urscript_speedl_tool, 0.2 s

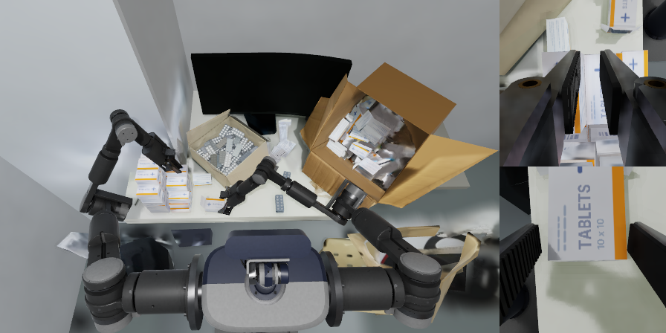R -130 1246 500, -49 87 3, 6 0 100, 61. L -288 1040 573, 34 94 -1, -2 0 -100, 14. Camera 1283, 0 87 49, 100 0 0

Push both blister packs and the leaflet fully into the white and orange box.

speedl(in_tool([-0.024, -0.003, -0.161, 0.00, 0.00, 0.00]), a=5) # right
rq_move(41) # right
speedl(in_tool([0.000, 0.000, 0.000, 0.00, 0.00, 0.00]), a=5) # left
rq_move(209) # left
